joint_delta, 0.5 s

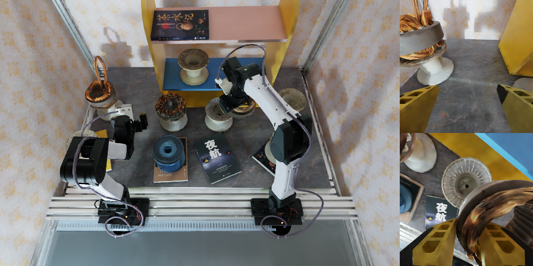R joints 25 110 107 -74 -2 -8, 370 -123 179, 18 13 -98, 54 -84 -1, 30. L joints 0 90 22 46 -11 -4, 388 316 88, 91 15 -38, 16 -99 -1, 93. Camera -177 -13 949, 48 1 -87, 0 -100 -1

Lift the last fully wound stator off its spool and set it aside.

R404476415546499497470
